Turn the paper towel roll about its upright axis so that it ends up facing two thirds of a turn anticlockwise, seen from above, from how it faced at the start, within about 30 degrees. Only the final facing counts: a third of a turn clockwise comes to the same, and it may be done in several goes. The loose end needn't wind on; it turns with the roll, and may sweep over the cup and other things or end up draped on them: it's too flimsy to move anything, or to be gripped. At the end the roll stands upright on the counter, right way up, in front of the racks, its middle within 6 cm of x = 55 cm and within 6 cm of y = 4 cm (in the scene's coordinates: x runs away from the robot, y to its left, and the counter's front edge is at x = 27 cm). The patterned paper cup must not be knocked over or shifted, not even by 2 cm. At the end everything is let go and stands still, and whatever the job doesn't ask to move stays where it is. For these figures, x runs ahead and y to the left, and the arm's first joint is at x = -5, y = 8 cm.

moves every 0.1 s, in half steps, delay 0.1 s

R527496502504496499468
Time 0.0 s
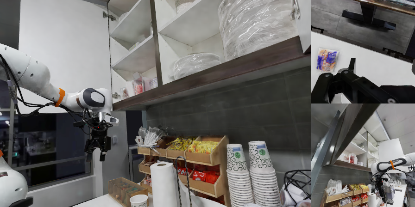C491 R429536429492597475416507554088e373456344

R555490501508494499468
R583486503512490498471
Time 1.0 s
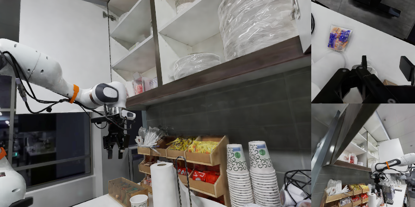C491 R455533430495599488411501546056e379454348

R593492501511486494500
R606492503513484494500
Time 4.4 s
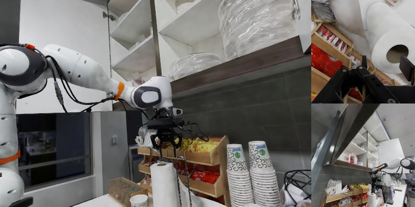C491 R510536431503597522401499516056e402453363

hold
hold
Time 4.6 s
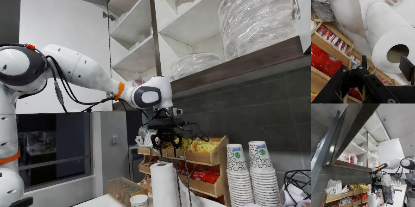C491 R511536431503597522401499516056e402454363

R499512506
R498524512
R499544516
R497556519
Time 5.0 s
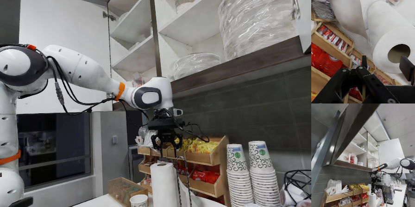C491 R511537432503597522401500516056e403454364

R493550517
R490546516
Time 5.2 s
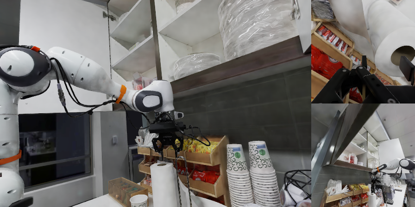C491 R512542433503597522401499517056e404454365

R490538514
R488534512
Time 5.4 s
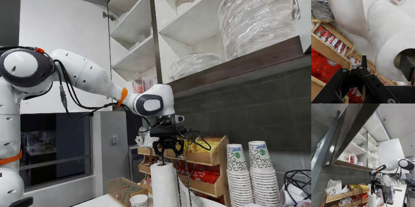C491 R512544434503598522401499517056e405454366

R487530510
R487522508
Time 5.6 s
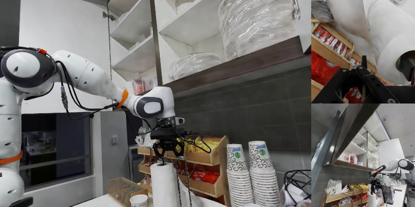C491 R512547434503598522401499517056e406455367

R487520508
R487518508
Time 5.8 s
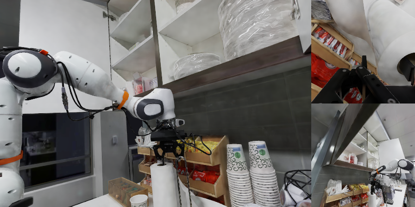C491 R512548435503598522401499517056e406455368

R487520508
R487522510
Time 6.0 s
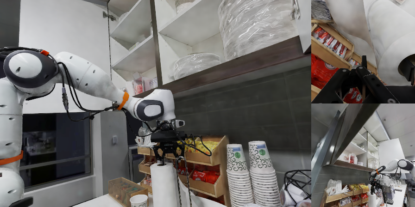C491 R512549435503598522401499517056e406455368

R487520508
R487514508
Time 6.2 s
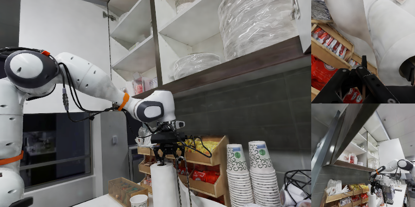C491 R512551435503598522401499517056e407455368

R487508506
R487504506
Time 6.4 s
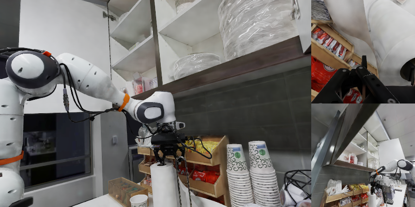C491 R512551435503598522401499517056e407455369

R486504504
R486504504
R486502504
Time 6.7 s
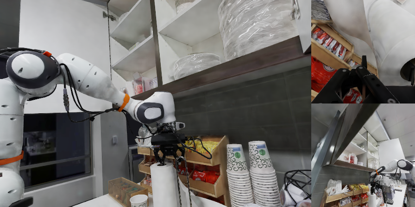C491 R512552436503598522401499517056e407455369

R488500502
R492498499
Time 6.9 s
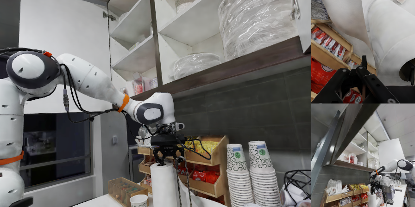C491 R512552436503598522401499516056e407455369

R493496497
R495494497
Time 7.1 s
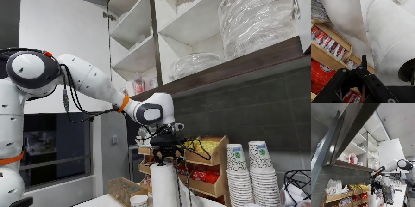C491 R511553436503598522401499516056e407455369

R496494499
R498496498
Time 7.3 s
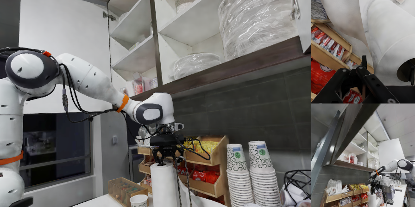C491 R511552436503597522401500516056e406455368

hold
hold
